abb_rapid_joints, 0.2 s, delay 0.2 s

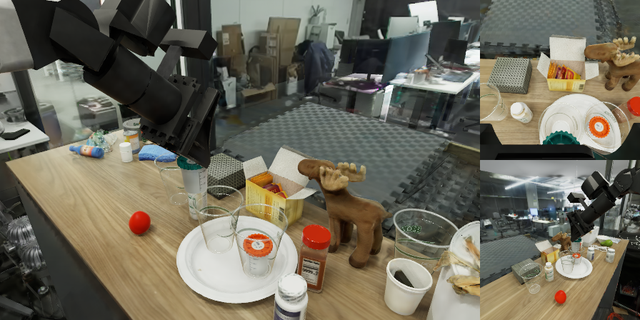R joints 2 124 127 -44 0 0, 563 21 213, 75 3 -66, 4 -100 0, 50. Camera 301 -334 426, 65 62 -45, 69 -72 0
MoveAbsJ [2.2,124.0,126.8,-44.0,0.0,0.2], vmax, fine, tool0;
g_MoveTo 49.7;

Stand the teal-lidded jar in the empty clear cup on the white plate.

MoveAbsJ [1.9,125.9,126.1,-42.3,0.3,0.1], vmax, fine, tool0;
g_MoveTo 45.1;
